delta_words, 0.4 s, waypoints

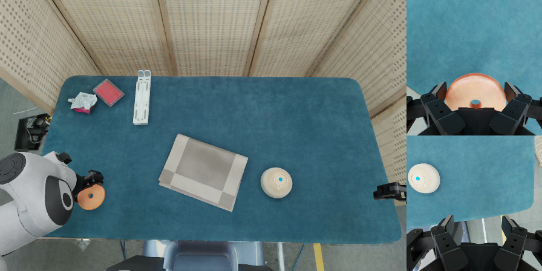R 472 569 59, 0 100 0, 98 0 -18, 70. L -394 751 103, -1 100 0, 79 1 62, 83. Camera 864, -1 93 38, 100 1 0

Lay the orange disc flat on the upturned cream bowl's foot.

R right 0 tipaway 0 open 1 L right 160 up 9 away 3 cw 32 close 39
